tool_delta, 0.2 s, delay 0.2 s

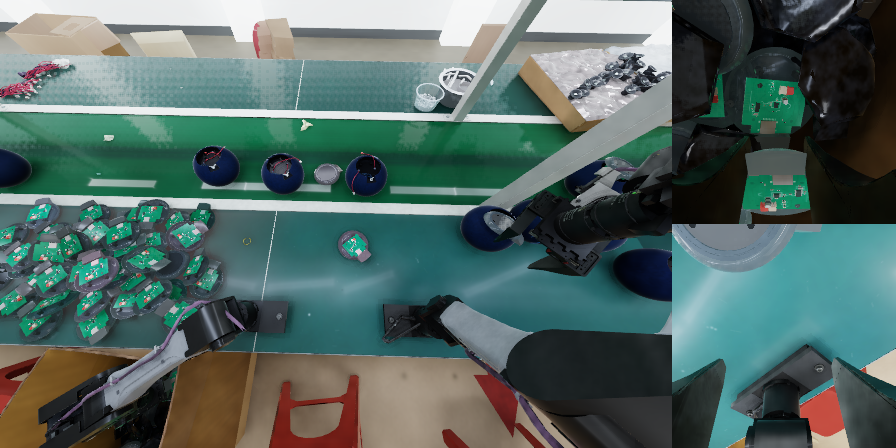R 387 386 104, 14 98 13, 69 0 -73, 76. L -662 922 -299, -37 91 -20, -52 -2 86, 38. Camera 1145, 0 92 39, 100 0 0

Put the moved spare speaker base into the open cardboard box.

R500500500500500500501 L476497519502497499462
